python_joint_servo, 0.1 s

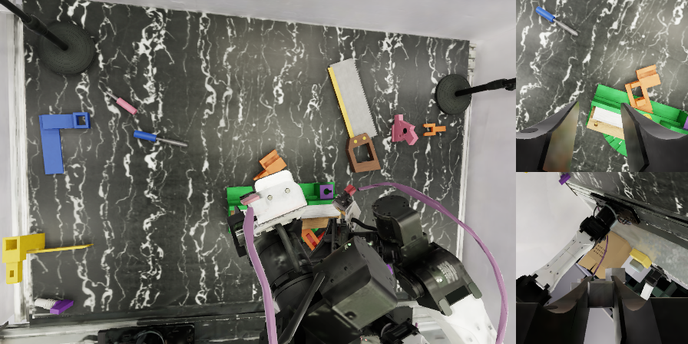R joints 26 99 77 -51 -51 59, 239 -19 183, -18 78 -60, -49 -60 -63, 18. L joints -39 116 136 -85 -39 -49, 378 107 280, 65 28 -71, 35 -94 -4, 41. Camera 458 179 723, -6 -18 -98, 2 -98 18
right.servo_j([0.446, 1.722, 1.336, -0.891, -0.895, 1.032])
right.gripper.move(0.018)
left.servo_j([-0.685, 2.019, 2.370, -1.485, -0.685, -0.863])
left.gripper.move(0.041)

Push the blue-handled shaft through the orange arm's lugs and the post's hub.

right.gripper.move(0.000)
left.servo_j([-0.582, 2.090, 2.416, -1.482, -0.594, -0.942])
left.gripper.move(0.042)
